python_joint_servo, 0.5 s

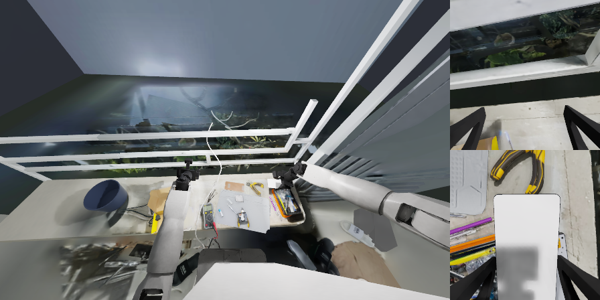R joints -47 -54 84 76 -14 -15 47, 534 -317 98, 2 30 -95, 99 -11 -2, 68. L joints -7 9 0 -97 0 39 0, 589 290 182, 78 8 -62, -2 -99 -15, 89. Torso joints -310. Base. Camera 161 61 918, 63 0 -77, 0 -100 1
right.servo_j([-0.815, -0.951, 1.460, 1.322, -0.248, -0.254, 0.827])
right.gripper.move(0.068)
left.servo_j([-0.117, 0.159, -0.004, -1.698, 0.000, 0.689, 0.001])
left.gripper.move(0.089)
torso.move(-0.310)
base.move(0.000, 0.000, 0.000)

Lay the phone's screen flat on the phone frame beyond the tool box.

right.servo_j([-0.908, -0.862, 1.530, 1.121, -0.091, 0.065, 0.981])
right.gripper.move(0.065)
